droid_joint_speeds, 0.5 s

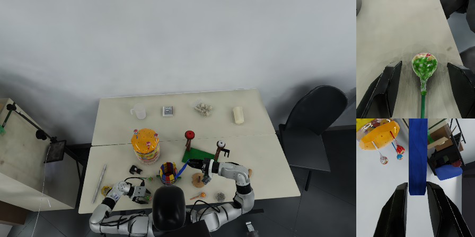R joints -39 -72 -23 -11 -50 -71 -5, 240 -86 300, 33 93 -17, -77 37 52, 17. L joints -18 79 -32 -6 -28 -14 -69, 159 139 17, -18 -73 -66, -97 23 2, 48. Camera -106 -13 1159, 57 -3 -82, -5 -100 0

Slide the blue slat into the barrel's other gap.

[-0.61, -0.26, 0.61, -0.35, 0.07, 0.26, 0.40, 1.00, 0.00, 0.00, 0.00, 0.00, 0.00, 0.00, 0.00, 0.42]
